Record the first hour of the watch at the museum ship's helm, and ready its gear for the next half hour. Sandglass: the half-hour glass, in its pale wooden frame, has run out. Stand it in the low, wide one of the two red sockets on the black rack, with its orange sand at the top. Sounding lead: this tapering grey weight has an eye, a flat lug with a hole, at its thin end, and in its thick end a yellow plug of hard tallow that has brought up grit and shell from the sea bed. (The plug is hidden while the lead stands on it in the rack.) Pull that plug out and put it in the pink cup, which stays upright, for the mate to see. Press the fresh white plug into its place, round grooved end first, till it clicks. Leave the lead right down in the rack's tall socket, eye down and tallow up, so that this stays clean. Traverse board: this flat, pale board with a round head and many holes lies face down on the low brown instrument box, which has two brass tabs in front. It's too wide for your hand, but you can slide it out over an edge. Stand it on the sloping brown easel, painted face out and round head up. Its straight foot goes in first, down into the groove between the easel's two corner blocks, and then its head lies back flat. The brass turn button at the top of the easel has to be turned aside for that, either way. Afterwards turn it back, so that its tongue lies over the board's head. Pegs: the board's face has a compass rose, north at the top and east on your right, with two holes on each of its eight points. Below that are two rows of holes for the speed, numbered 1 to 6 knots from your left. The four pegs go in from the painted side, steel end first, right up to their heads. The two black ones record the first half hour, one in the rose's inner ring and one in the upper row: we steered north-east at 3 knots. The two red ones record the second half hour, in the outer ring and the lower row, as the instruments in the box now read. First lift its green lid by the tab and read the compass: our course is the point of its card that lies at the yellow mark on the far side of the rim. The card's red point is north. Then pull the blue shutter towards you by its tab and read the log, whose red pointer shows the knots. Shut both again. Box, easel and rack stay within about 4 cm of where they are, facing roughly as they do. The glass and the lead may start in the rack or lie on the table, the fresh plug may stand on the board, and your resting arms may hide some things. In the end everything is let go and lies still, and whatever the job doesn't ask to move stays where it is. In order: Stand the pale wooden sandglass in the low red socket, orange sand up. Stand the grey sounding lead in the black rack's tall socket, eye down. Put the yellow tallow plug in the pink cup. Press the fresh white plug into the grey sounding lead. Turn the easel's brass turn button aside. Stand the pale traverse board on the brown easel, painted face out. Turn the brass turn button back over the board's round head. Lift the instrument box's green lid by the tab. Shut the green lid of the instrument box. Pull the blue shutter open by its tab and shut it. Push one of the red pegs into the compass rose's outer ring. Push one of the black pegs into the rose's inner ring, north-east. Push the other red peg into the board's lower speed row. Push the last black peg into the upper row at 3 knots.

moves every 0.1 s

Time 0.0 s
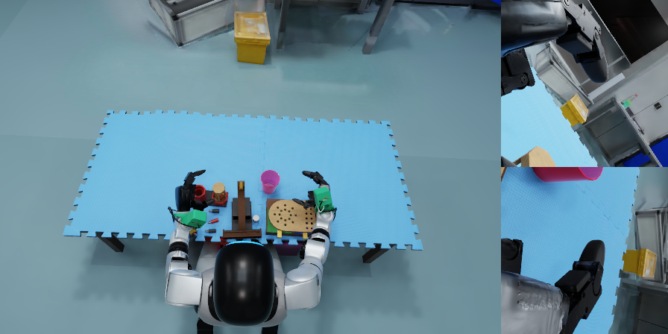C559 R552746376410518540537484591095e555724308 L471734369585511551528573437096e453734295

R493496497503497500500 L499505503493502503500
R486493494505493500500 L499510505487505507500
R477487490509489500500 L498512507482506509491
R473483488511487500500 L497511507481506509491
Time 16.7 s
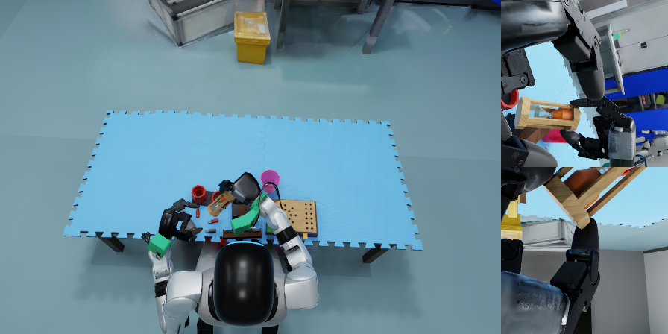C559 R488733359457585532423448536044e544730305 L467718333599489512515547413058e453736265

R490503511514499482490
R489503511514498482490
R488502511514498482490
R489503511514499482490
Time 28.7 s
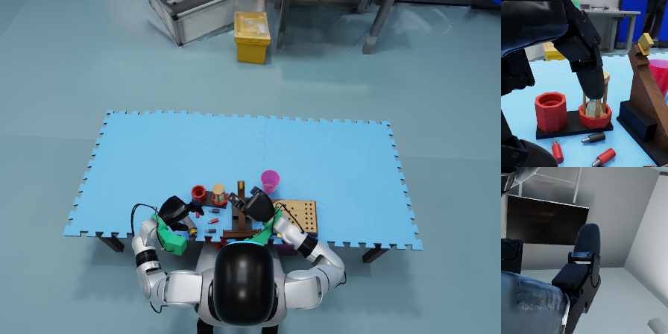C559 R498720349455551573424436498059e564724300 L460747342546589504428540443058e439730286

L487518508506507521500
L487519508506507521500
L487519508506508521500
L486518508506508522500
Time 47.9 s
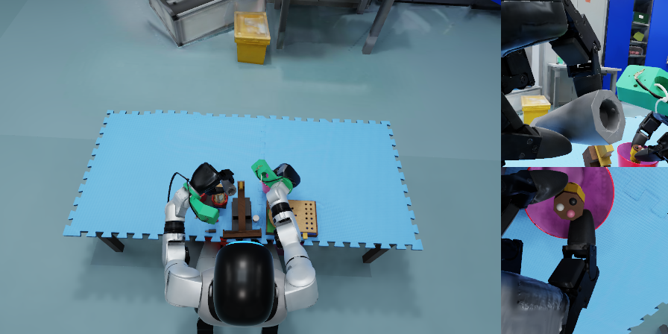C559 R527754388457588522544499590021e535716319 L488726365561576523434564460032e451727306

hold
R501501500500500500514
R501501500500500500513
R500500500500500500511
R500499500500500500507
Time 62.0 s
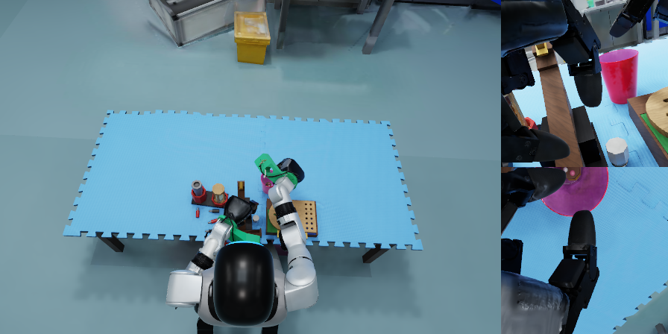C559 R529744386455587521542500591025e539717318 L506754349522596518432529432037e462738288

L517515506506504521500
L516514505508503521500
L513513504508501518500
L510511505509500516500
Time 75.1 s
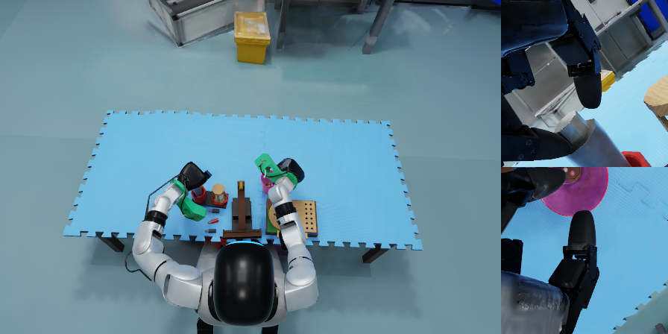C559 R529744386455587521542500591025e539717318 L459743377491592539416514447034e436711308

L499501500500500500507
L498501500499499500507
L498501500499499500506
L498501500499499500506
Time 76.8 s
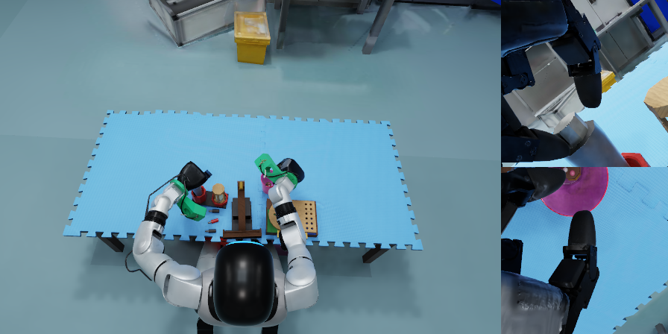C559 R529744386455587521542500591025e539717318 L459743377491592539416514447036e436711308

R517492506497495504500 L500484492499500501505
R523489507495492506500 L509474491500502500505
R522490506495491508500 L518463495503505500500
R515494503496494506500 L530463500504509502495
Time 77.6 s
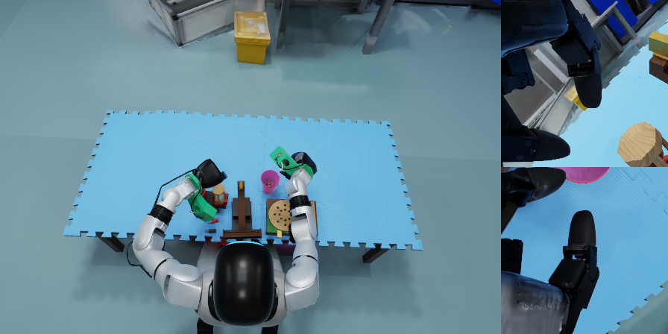C559 R538739389449585512533507594025e546711321 L474733372486592536408501461034e437708311

L539477499502513505494
L540478498502513505495
L541480497501512505500
L538480496501511504500
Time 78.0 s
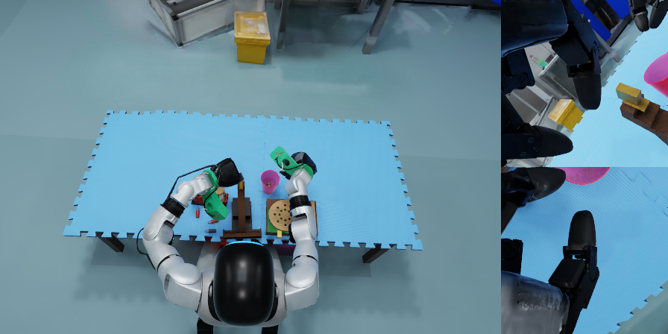C559 R538739389448584512533507594025e546711321 L488728370484591538403493476030e443706317

L533490498501509504500
L527498499501507503500
L523502501502506503500
L516500503503504503500
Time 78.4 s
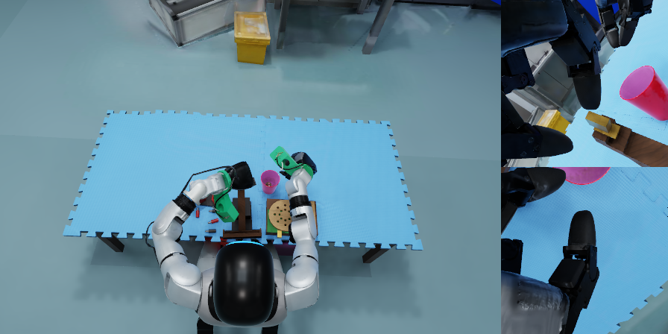C559 R538739389448584512533507594025e546711321 L497730368482591537402487484030e448706320

L511499505503503502500
L508499506503502500500
L506499506503502499500
L505498506504502499500
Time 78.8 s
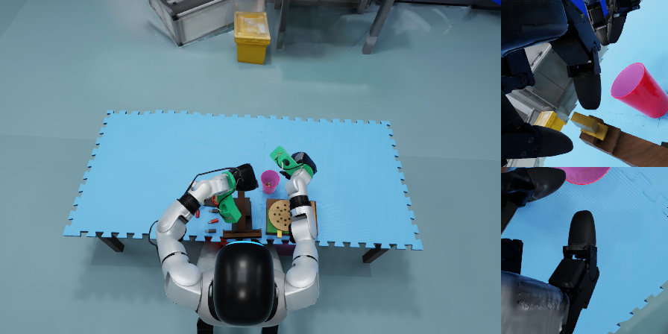C559 R538739389448584512533507594025e546711321 L498733369481591537402485486029e451706321

L505498506504502499500
L505498506503501499500
L506498506503501499500
L505495505503501498500
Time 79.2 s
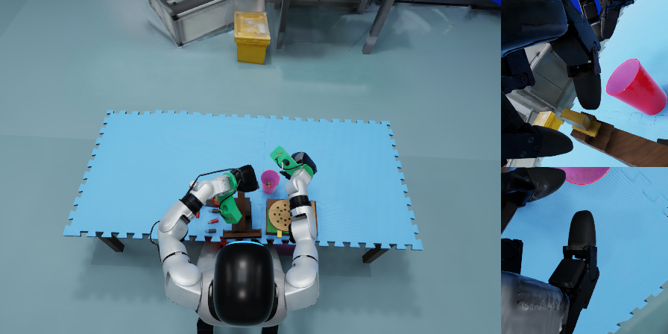C559 R538739389448584512533507594025e546711321 L499736369480591537402483487029e452707321

L504492505503501498500
L503490504503501498500
L503490504503501498500
L504489504504501498500
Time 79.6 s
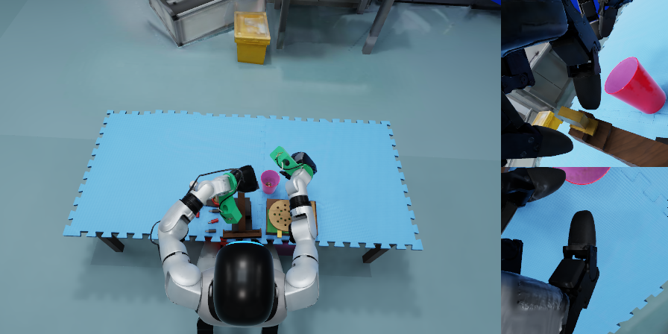C559 R538739389448584512533507594025e546711321 L499736369479591537402483487029e452707321

L504489504504501498500
L503491503503501498500
L502493503
L501496502
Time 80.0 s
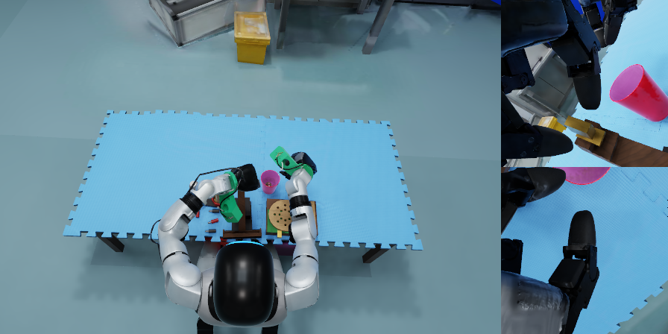C559 R538739389448584512533507594025e546711321 L500734370482590540402485488029e452706321

L500498501
hold
hold
L499502502
L498505503
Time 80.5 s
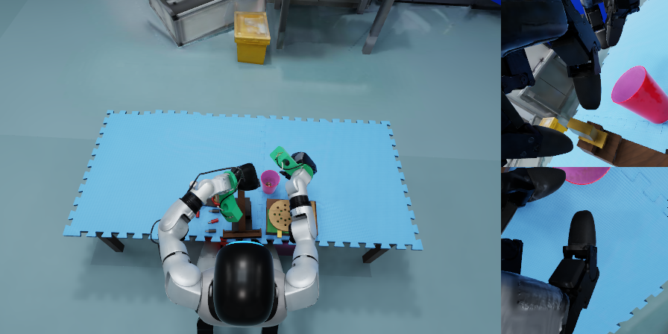C559 R538739389448584512533507594025e546711321 L500734371482590540402486488029e452706321

L497507505
L499507503
L499507501
L500506501
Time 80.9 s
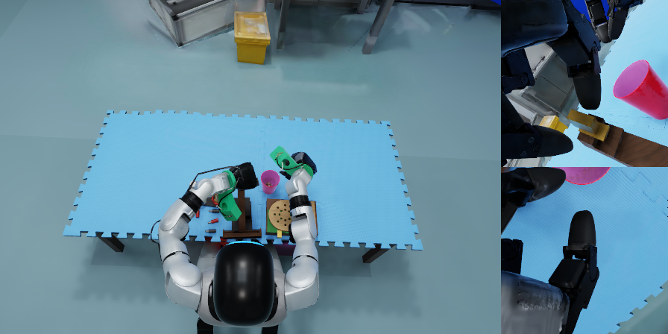C559 R538739389448584512533507594025e546711321 L499735372482590540402486487029e453706322

L501505500
L500504500
L501503499500501501472
L501502499500501501472
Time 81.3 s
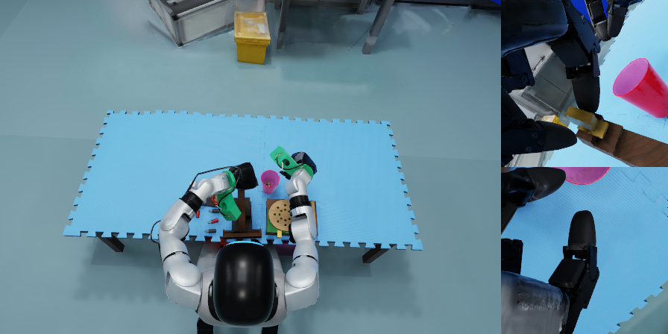C559 R538739389448584512533507594025e546711321 L499736372482590540402486487015e453706322

L502502499500501501481
L501502498499500501493
L501502498499500501493
L501502499500500501493
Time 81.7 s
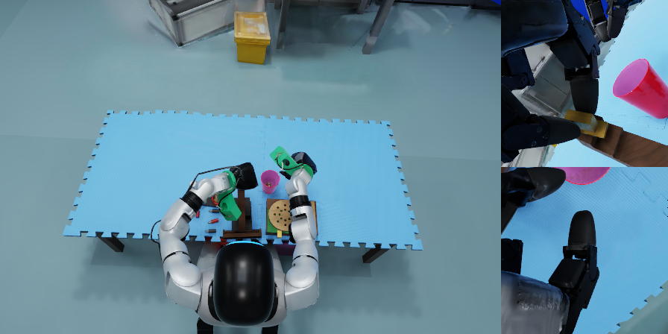C559 R538739389448584512533507594025e546711321 L499736372482590541402486487010e453706322

L501502499
L501502499
L501502499
L500502499
L500502499
L500502499
L500502499
L500502499
L500502499
L500502499
L500502499
L500502499
L500502499
L500502499499496495493
L500502498499491491493
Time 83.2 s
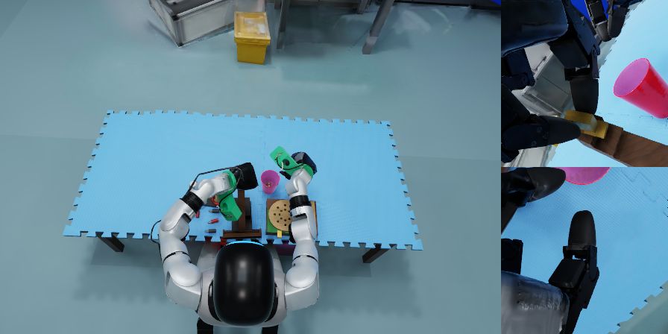C559 R538739389448584512533507594025e546711321 L499736373482589541402487485010e452707321

L499502498500487488493
L500502498500486487493
L500502498500485486493
L499502498499485486493
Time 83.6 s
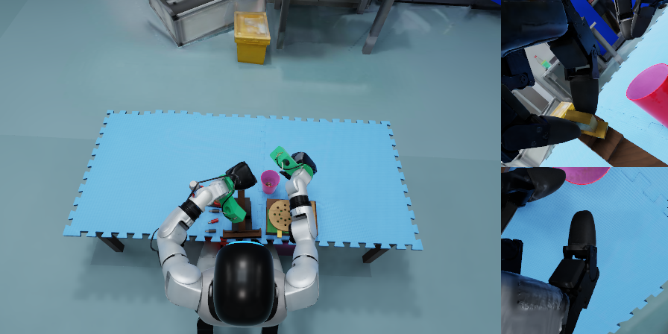C559 R538739389448584512533507594025e546711321 L499736372489591539405502468010e451712318

L498502499500484486493
L498502499500484486493
L499502499500483486493
L499502499500483486493
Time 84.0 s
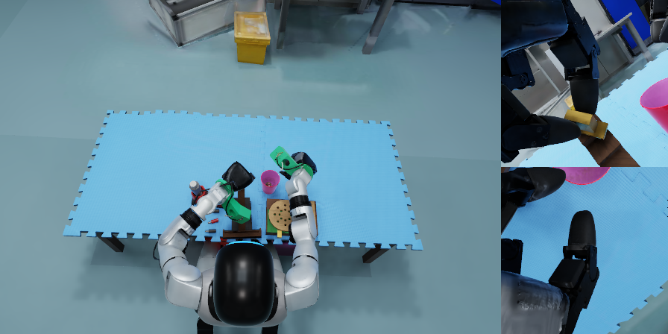C559 R538739389448584512533507594025e546711321 L498736372497592538415518451010e451718314

L499502498500482485493
L498502498501482485493
L499502498501482485493
L499502498501482486493
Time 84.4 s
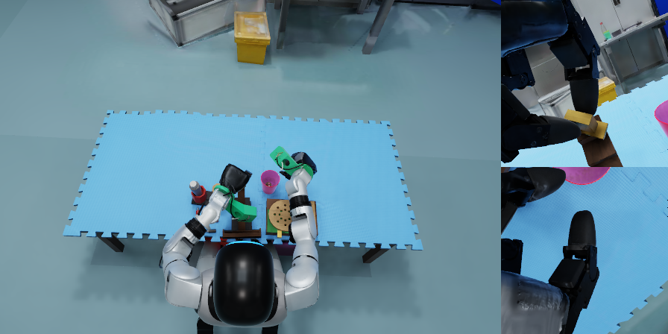C559 R538739389448584512533507594025e546711321 L498736372506592539432533434010e454724310

L499502498500482485493
L499502498500483485493
L500502497501483485493
L500502497501483486493
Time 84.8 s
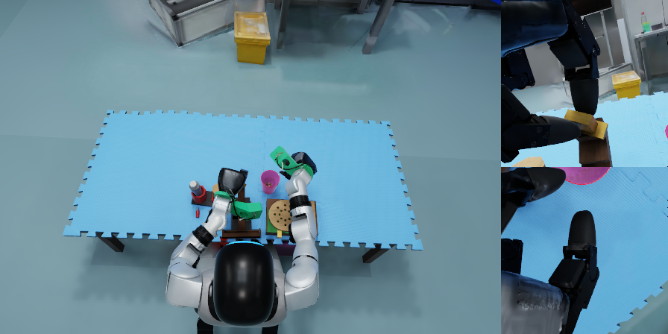C559 R538739389448584512533507594025e546711321 L497736372515590541455543422010e459729306

L501502497501483486493
L501502497501483486493
L502502497501483486493
L502502498501483486493
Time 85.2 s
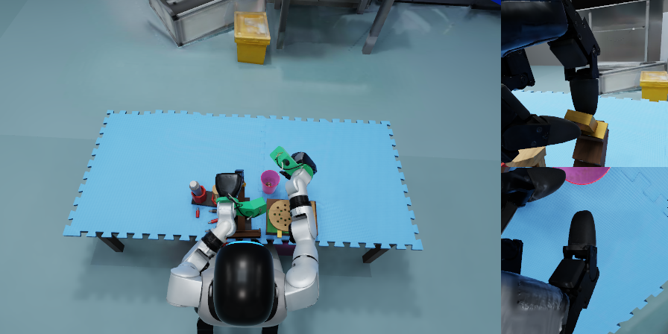C559 R538739389448584512533507594025e546711321 L497737372522586546482549415010e465732303

Re500499500 L502502498501490492493e514503495
Re500499500 L502501498501496497493e503500500
L503501497501494496493
Re500499500 L503501497500495496493e505500500
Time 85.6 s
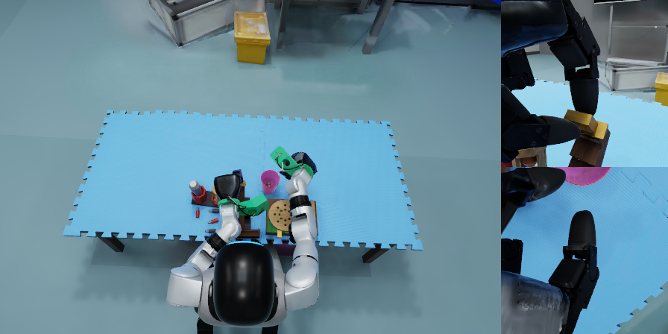C559 R538739389447584512533508594025e546711321 L497737372523584548495551414010e469733302

Re500499500 L502501498500496497493e502499501
Re500500500 L503501498e495498503
L503501497501495495493
L503501497501495496493
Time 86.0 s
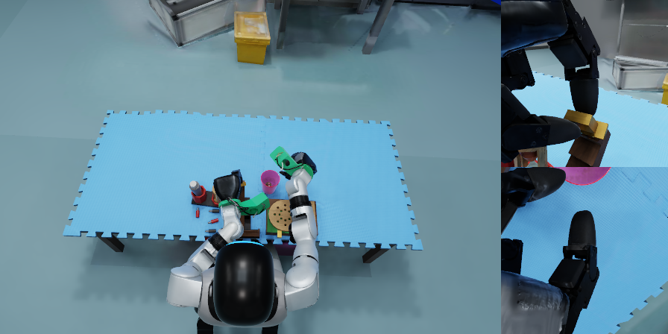C559 R538739389447584512533508594026e546711320 L497737372524583550502551414010e469732303

L503501497500497497493
L503501498
L503501498
L503501498
L503501498
L503500498
L502500498
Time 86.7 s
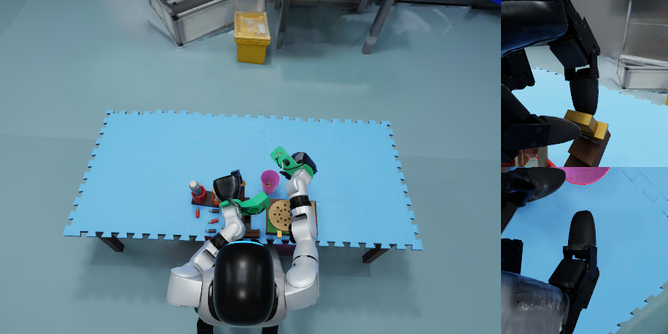C559 R538739389447584512533508594026e546711321 L497737371525583550505551414010e470732302

L502500498
L502500499
hold
hold
L501500499501504503493
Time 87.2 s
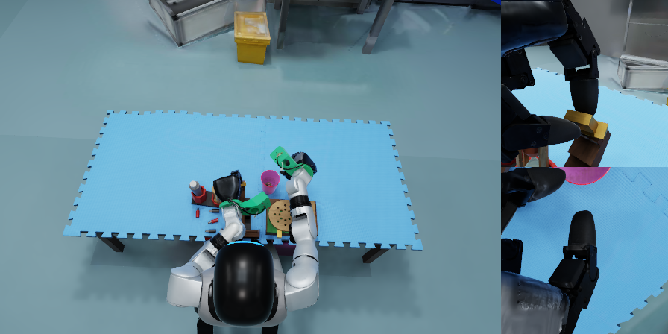C559 R538739389447584512533508594026e546711321 L497737371525583550505551414010e471732302

L501500500500508506493
L501500500500511509493
L500500500500512510493
L500500500500508507493
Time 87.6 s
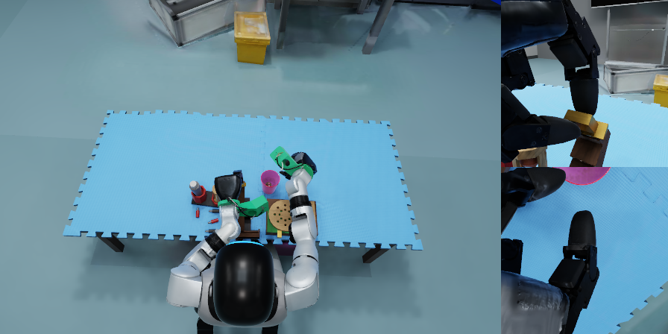C559 R538739389447584512533508594026e546711321 L497737371522585549489552415010e466732303

L501500500499504503493
hold
hold
hold
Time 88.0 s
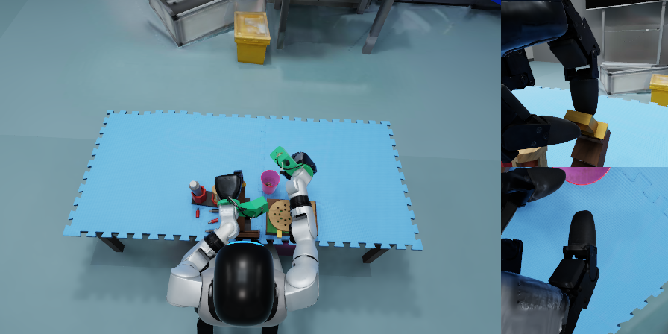C559 R538739389447584512533508594026e546711321 L497737371521585548487551415010e465732304

hold
L500500500500501499526
L500500500500501499526
L500500501500500500520
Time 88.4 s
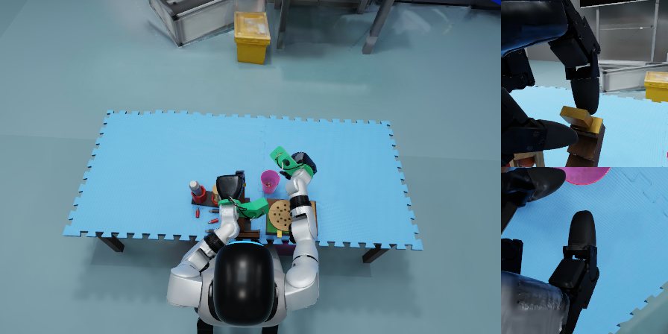C559 R538739389447584512533508594026e546711321 L498737371522586546485550415017e465732304

L496499502501498500514
L495498502501497500510
L496497502502498500507
L497497502502498500506
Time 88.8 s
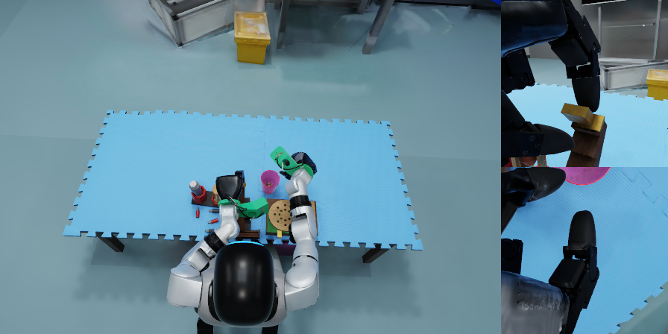C559 R538739389447584512533508594026e546711321 L498738371522586546486549414025e465732304

L498497502502499500505
L498498501501499500505
L499499500500500500505
L500500500500500500505
L500500500500500500505
L500500500500500500505
L500500500500500500505
R503506489497495499508 L498493496500500500505
